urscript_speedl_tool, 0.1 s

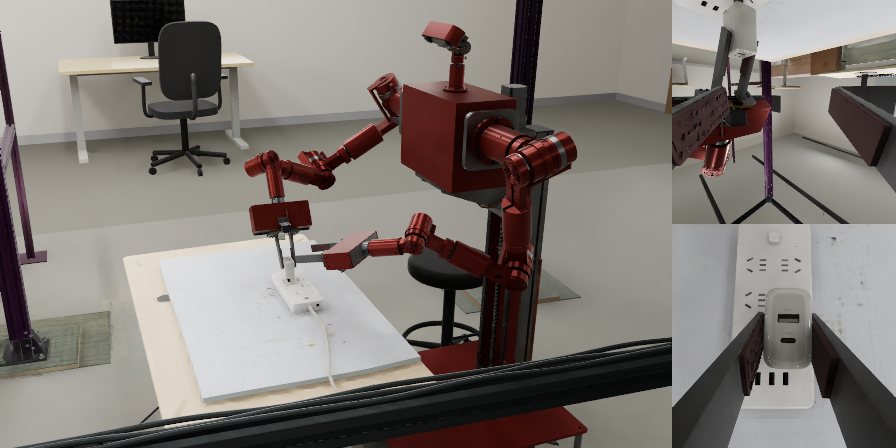R -132 788 1842, 17 84 -52, -95 -1 -32, 27. L -73 721 1749, -86 25 44, -46 0 -89, 75. Camera 870, 0 34 94, 100 0 0

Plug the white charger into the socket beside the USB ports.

speedl(in_tool([0.011, 0.003, -0.007, 0.00, 0.00, 0.00]), a=5) # right
rq_move(255) # right
speedl(in_tool([0.000, 0.000, 0.000, 0.00, 0.00, 0.00]), a=5) # left
rq_move(48) # left
